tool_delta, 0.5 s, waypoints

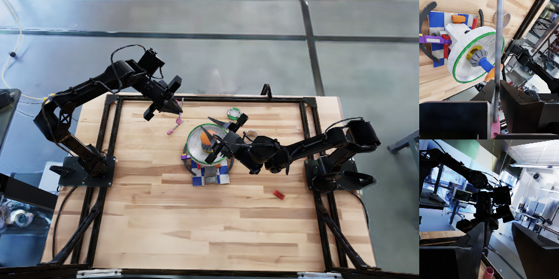R -2 671 365, -77 -15 62, 63 -33 70, 30. L -103 770 469, 75 58 -32, 67 -65 37, 6. Camera 1024, 1 91 42, 100 -1 0

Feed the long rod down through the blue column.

R500500500500500500499 L477522506497489480494
